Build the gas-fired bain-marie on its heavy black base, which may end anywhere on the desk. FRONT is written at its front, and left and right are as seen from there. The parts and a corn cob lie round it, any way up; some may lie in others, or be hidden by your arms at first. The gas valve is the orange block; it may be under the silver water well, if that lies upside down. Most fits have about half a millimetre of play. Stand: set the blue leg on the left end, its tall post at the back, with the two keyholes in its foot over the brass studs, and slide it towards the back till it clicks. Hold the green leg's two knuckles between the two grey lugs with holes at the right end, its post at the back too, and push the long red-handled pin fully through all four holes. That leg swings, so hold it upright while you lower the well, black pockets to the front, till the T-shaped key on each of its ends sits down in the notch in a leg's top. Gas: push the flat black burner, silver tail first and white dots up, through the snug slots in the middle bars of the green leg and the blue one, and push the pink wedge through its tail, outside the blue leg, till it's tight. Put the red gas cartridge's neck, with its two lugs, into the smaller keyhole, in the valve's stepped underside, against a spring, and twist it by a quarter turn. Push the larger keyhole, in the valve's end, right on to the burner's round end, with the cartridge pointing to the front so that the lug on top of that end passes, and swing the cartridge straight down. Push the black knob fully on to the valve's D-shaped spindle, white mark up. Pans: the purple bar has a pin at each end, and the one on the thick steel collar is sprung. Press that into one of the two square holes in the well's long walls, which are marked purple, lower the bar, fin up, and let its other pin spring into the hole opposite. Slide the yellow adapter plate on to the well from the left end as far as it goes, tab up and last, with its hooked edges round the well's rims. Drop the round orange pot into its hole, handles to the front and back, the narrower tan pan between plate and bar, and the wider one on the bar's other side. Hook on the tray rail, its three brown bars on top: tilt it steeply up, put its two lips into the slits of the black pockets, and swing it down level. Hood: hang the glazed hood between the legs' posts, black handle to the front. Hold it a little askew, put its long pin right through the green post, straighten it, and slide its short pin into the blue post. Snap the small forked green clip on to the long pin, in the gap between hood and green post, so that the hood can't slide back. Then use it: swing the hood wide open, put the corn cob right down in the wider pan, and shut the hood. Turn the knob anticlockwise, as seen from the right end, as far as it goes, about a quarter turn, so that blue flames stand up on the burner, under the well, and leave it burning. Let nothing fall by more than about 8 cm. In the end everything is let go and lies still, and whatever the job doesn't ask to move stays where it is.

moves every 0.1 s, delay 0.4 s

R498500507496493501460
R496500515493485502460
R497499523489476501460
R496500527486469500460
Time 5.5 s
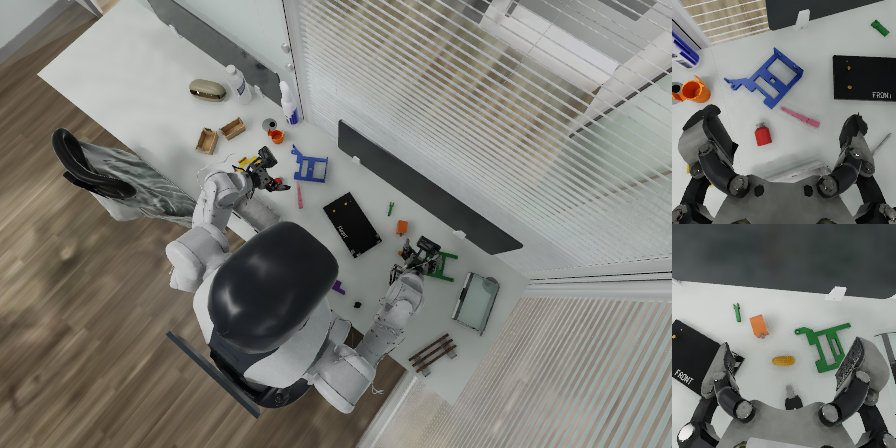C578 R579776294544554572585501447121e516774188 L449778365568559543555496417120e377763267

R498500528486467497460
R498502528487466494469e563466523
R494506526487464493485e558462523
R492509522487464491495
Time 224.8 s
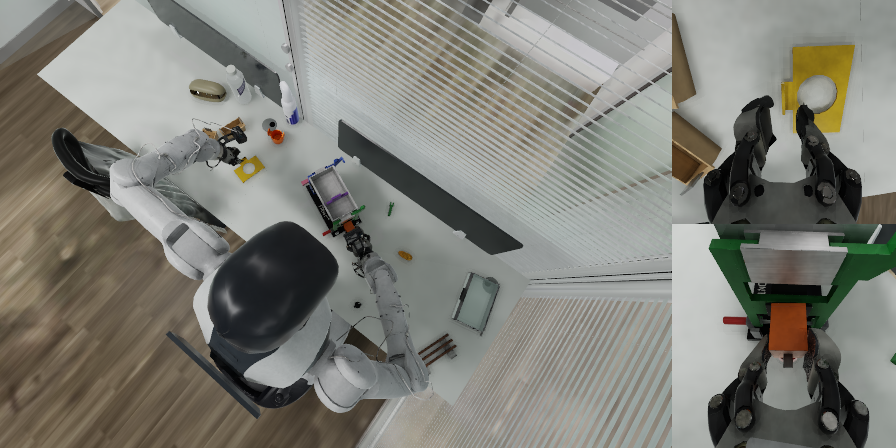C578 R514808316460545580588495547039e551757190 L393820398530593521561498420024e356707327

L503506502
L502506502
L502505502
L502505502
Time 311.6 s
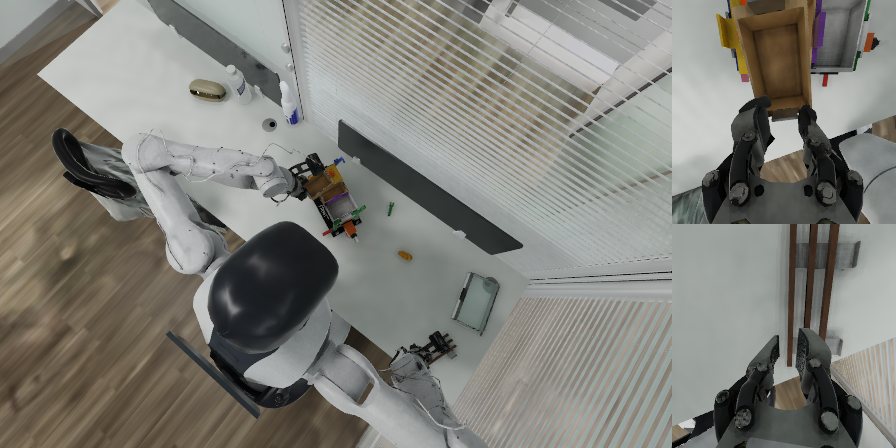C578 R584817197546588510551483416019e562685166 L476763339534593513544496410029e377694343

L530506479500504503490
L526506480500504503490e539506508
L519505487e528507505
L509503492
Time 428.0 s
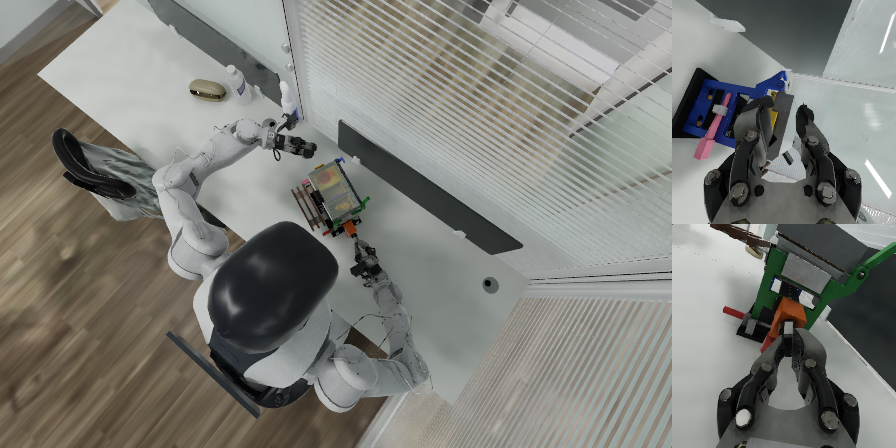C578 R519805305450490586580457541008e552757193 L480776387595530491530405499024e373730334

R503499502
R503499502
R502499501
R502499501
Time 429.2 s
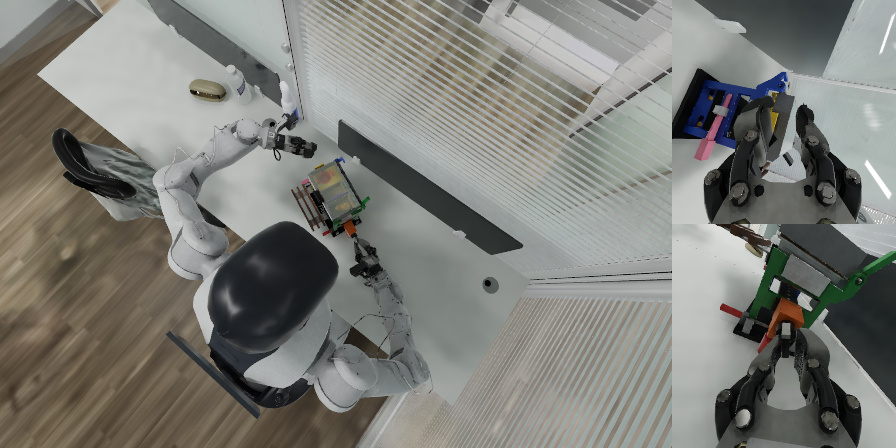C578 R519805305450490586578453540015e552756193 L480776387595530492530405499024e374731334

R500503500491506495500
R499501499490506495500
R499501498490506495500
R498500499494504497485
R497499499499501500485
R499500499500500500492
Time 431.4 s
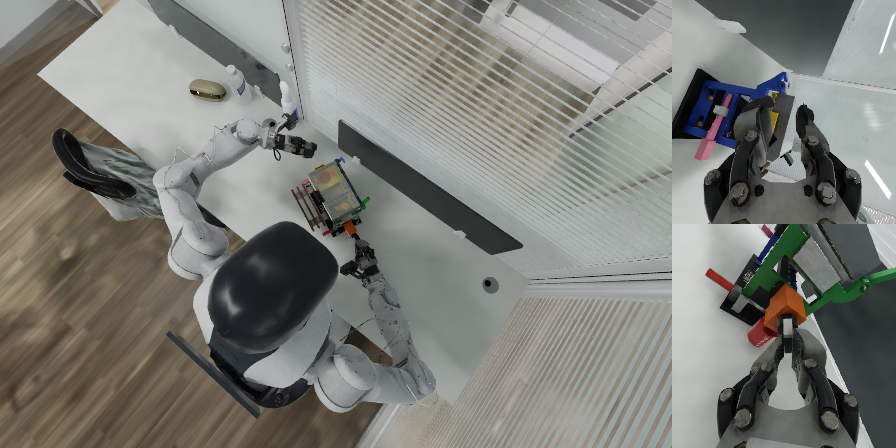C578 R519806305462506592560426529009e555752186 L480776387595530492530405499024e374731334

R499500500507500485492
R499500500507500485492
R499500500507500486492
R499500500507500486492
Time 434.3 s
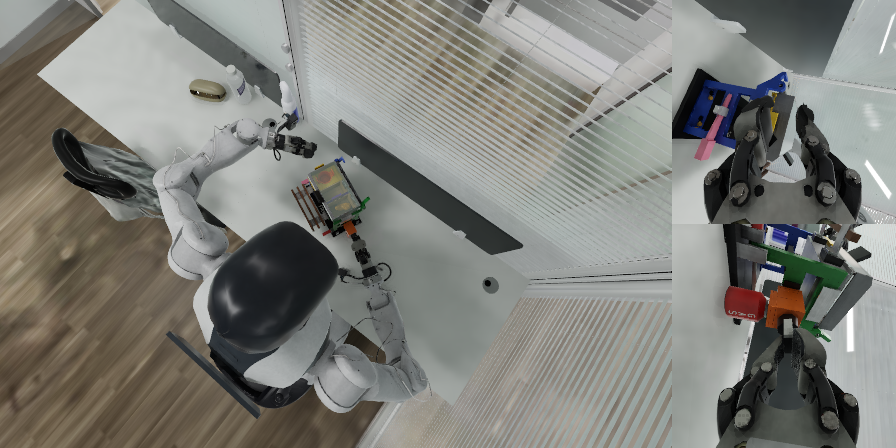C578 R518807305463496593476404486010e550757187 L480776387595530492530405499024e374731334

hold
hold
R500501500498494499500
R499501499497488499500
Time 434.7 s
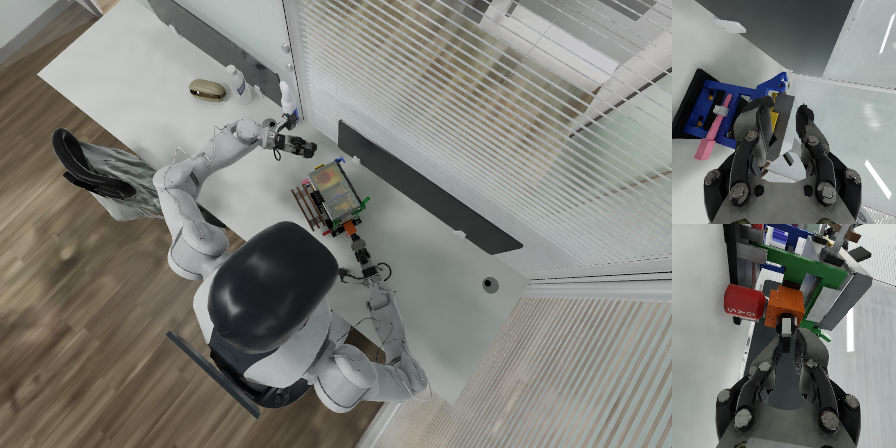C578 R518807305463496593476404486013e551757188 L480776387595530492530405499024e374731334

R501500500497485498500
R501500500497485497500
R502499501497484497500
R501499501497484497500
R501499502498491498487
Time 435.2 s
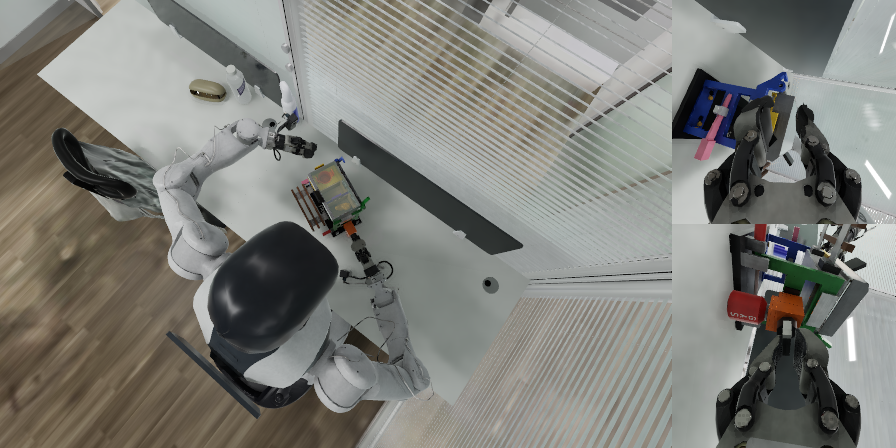C578 R517807304451499587478403487013e553755190 L480776387595530492530405499024e374731334

R501499501500497499487e499502502
R499500499500499500492e497503498
R498501499500500500492
R498501499500499500492
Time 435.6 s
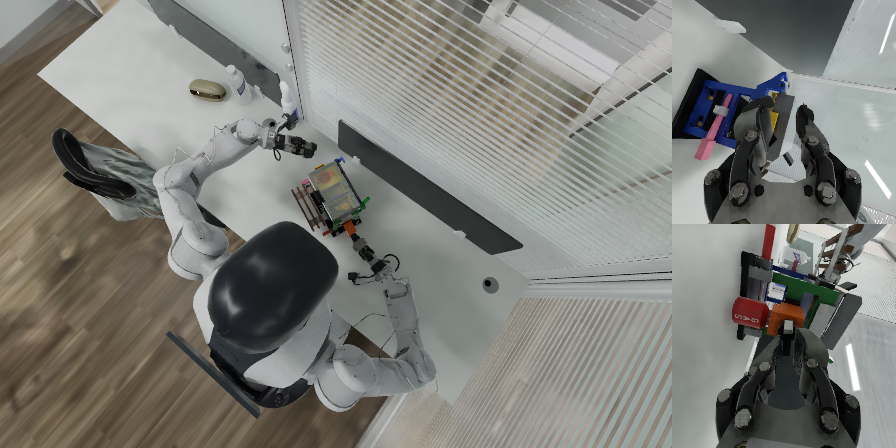C578 R518807304436505576477404486009e556753195 L480776387595530492530405499024e374731334

hold
hold
hold
hold
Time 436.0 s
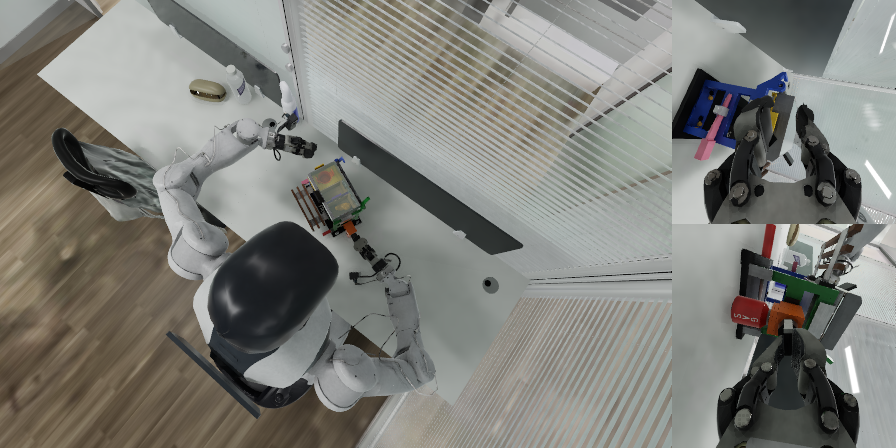C578 R518807304435505576477404486009e555753195 L480776387595530492530405499024e374731334

hold
R499500499500500498492
R499500500501500497492
R499499500502500496492
R500499500503500496492
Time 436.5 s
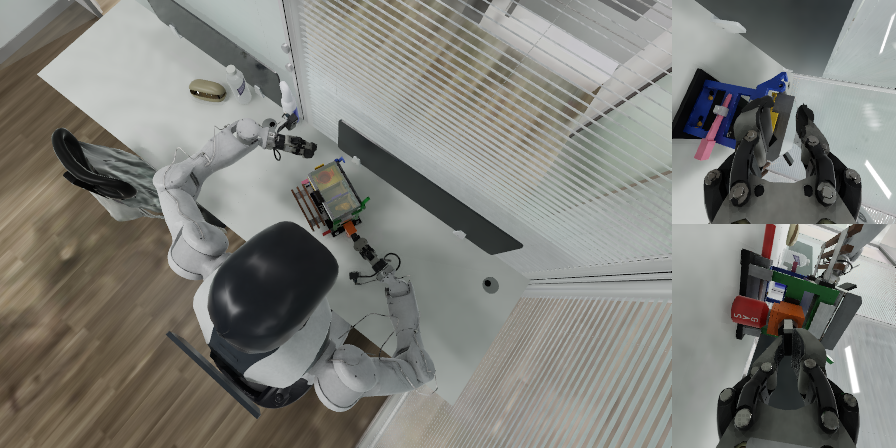C578 R518807304435504576477404486009e555753195 L480776387595530492530405499024e374731334

R500500500500500500492
R500500500500500500492
hold
hold
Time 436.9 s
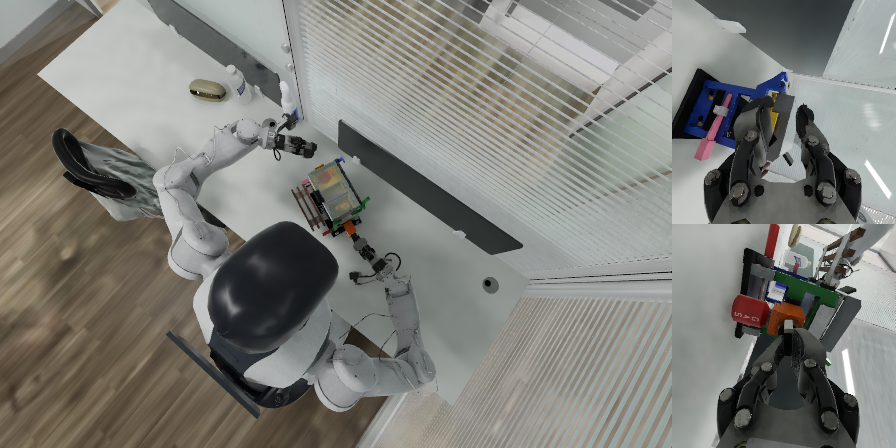C578 R517807304435506576472405484008e556753195 L480776387595530492530405499024e374731334

hold
hold
R500500500500500500516
R500500500500500500516
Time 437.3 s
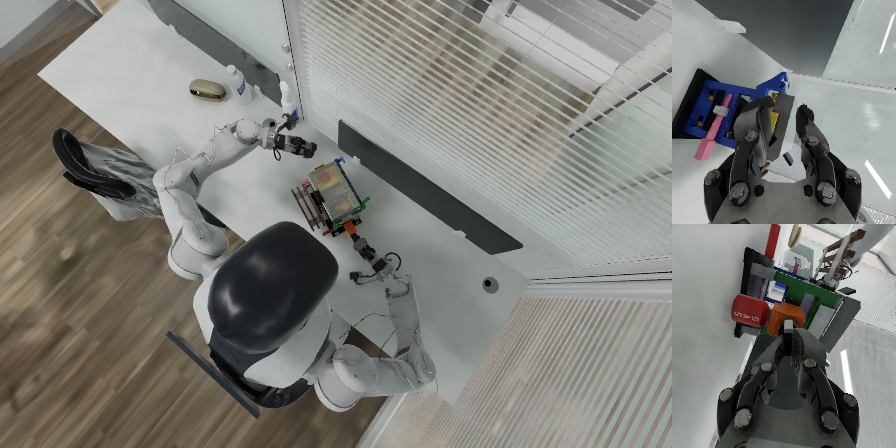C578 R517807304435506576472405484008e556753195 L480776387595530492530405499024e374731334

R500500500500500500512
hold
hold
hold
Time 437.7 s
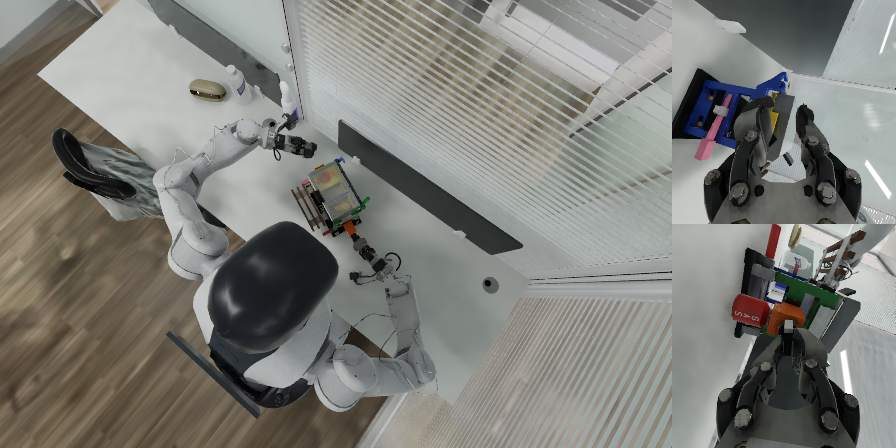C578 R517808304435506575472405484021e556753195 L480776387595530492530405499024e374731334

hold
R507497493
R514494485
R519488478
R520480476
R522473474
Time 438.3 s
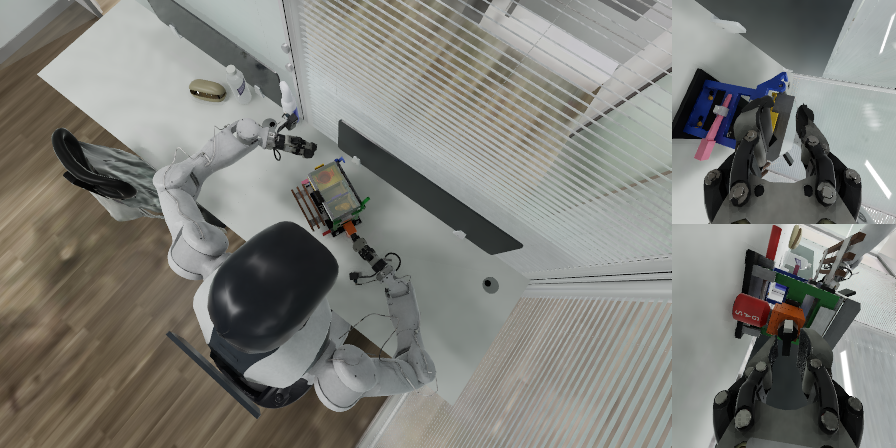C578 R518807303435506576472405483023e557752193 L480776387595530492530405499024e374731334

R523470473e507477469
R515481484e502487480
R505495494
R499501498
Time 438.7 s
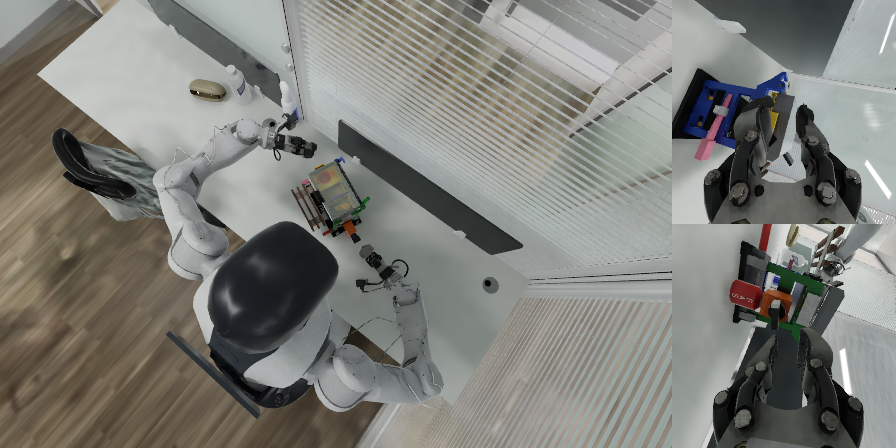C578 R525800294435506576472405484023e559746186 L480776387595530492530405499024e374731334

hold
hold
hold
hold
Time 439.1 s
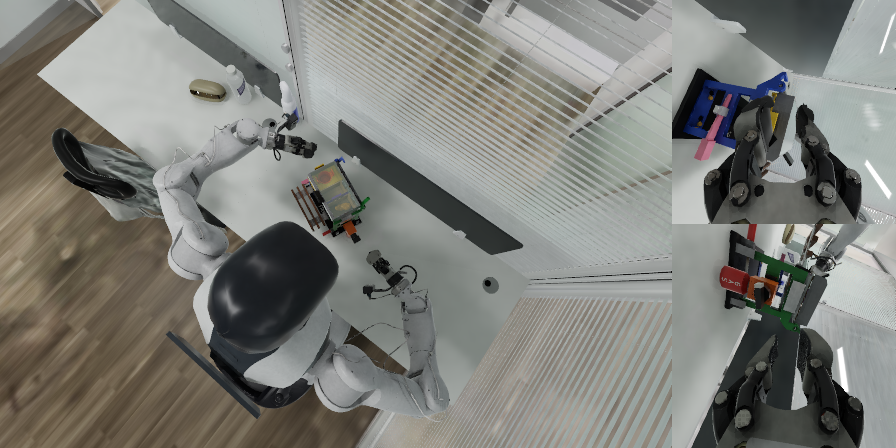C578 R529795290435506576472406483023e561742181 L480776387595530492530405499024e374731334

hold
hold
hold
hold
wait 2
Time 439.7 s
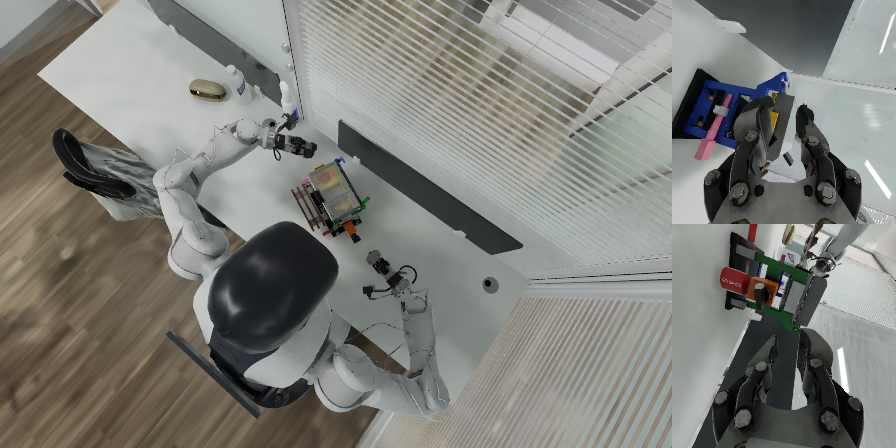C578 R529795290435506575472405483023e561742181 L480776387595530492530405499024e374731334

hold
hold
hold
hold
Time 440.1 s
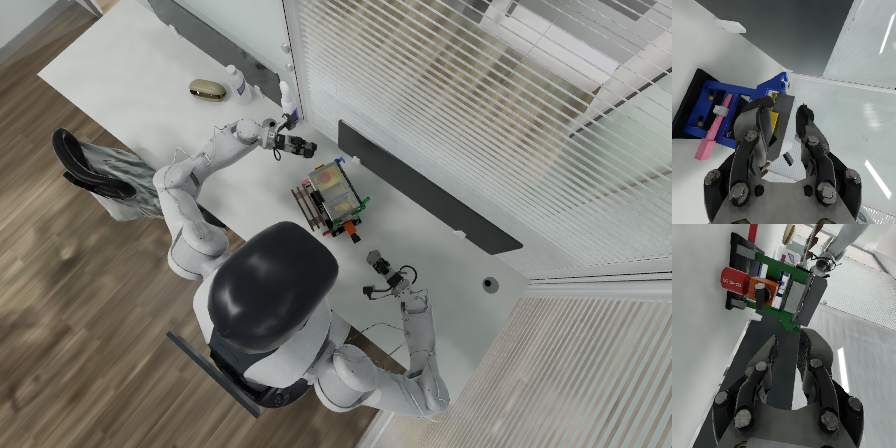C578 R529795290435506575472405483023e561742181 L480776387595530492530405499024e374731334

done
